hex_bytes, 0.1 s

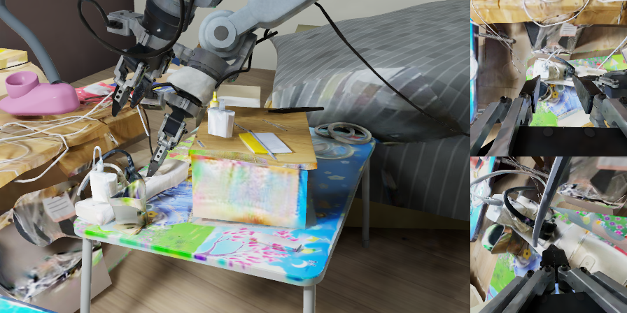R -150 419 923, -44 77 -46, -5 49 87, 0. L -171 268 848, -45 86 24, 46 0 89, 45. Camera 457, 0 38 92, 100 -1 0

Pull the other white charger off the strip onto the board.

800800800800800800FFF7E57B690980F8047F88F4
